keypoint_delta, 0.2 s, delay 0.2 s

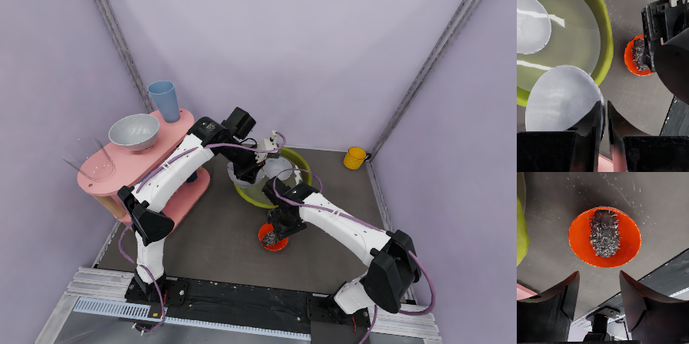R 76 702 295, 3 99 16, 41 13 -90, 51. L -5 558 409, 60 80 5, 14 -5 -99, 6. Camera 827, 2 79 62, 100 -2 0

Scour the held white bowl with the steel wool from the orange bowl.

R500500500498499504502501496 L471454459492493580485485564
